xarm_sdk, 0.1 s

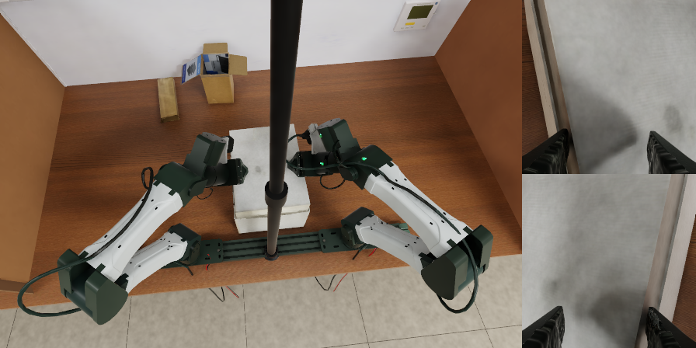R 190 -93 186, 41 52 -75, 21 -86 -47, 51. L 189 79 182, 43 -48 -77, -21 -88 43, 50. Camera -190 34 890, 46 -3 -89, -9 -100 -2
right.set_servo_cartesian([190.4, -93.1, 185.6, -147.9, -27.4, -2.1])
right.set_gripper_position(466)
left.set_servo_cartesian([189.2, 79.5, 182.0, 150.9, -28.7, 1.5])
left.set_gripper_position(459)

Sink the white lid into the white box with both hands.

right.set_servo_cartesian([187.4, -80.7, 190.5, -143.4, -28.0, -1.6])
right.set_gripper_position(458)
left.set_servo_cartesian([185.3, 77.1, 169.0, 147.6, -27.5, 0.9])
left.set_gripper_position(454)
